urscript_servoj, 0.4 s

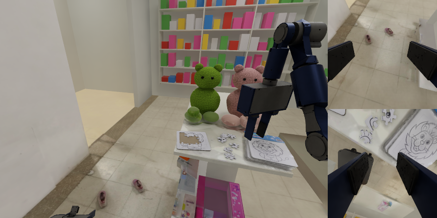R joints -6 86 87 -59 6 142 -17, 552 -304 114, 1 0 -100, 30 -95 0, 43. L joints -78 -88 105 -102 18 44 -22, 579 379 -350, 75 -1 -66, -1 -100 0, 86. Torso joints 461. Base. Camera 107 2 404, 91 0 -41, 0 -100 0
servoj([-0.1027, 1.4986, 1.5157, -1.0217, 0.1034, 2.4801, -0.2913]) # right
rq_move(128) # right
servoj([-1.3653, -1.5374, 1.8412, -1.7786, 0.3088, 0.7641, -0.3887]) # left
rq_move(0) # left
set_torso([0.461])
set_base([0.000, 0.000, 0.0000])

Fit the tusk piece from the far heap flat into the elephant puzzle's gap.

set_base([0.019, -0.001, 0.0131])
